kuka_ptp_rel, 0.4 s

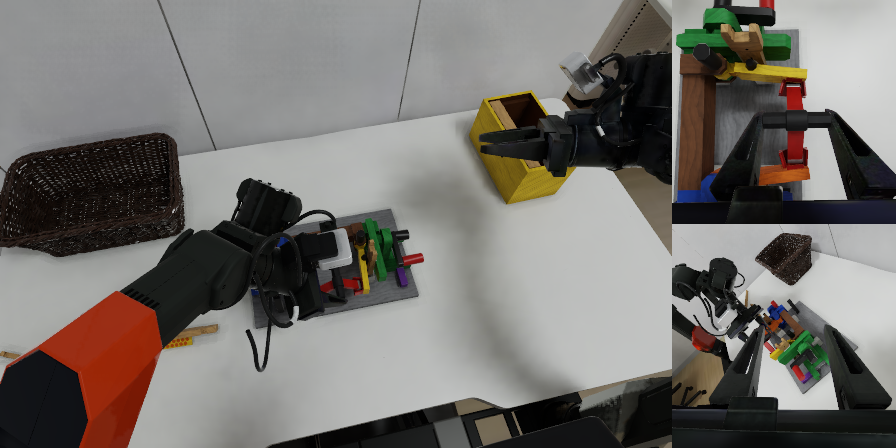R joints -9 100 -76 21 71 -7, 348 -227 270, 40 89 -22, 72 -46 -52, 49. L joints -39 117 -84 30 -32 43, 270 -8 101, 0 -67 -75, -100 2 -2, 49. Camera 43 44 671, 49 -11 -86, -22 -98 0

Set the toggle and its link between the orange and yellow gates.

R: GRIP(50.1)
L: PTP_REL {A1 -0.19, A2 0.13, A3 0.39, A4 -0.62, A5 -0.10, A6 0.12}
L: GRIP(37.9)
